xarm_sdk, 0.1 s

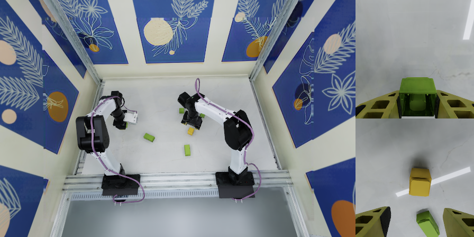R 290 -84 92, 0 2 -100, -42 -91 -2, 54. L 326 322 64, 1 1 -100, -100 2 -1, 31. Camera -167 -5 965, 51 0 -86, -2 -100 -1
right.set_servo_cartesian([289.8, -84.3, 92.2, -178.8, 0.4, -24.7])
right.set_gripper_position(489)
left.set_servo_cartesian([325.9, 322.5, 63.6, -179.6, 0.4, -91.0])
left.set_gripper_position(281)

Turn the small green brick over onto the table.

right.set_servo_cartesian([286.4, -88.5, 89.4, -180.7, 0.8, -24.8])
right.set_gripper_position(491)
left.set_servo_cartesian([323.8, 322.6, 60.5, -180.2, 0.2, -90.8])
left.set_gripper_position(0)
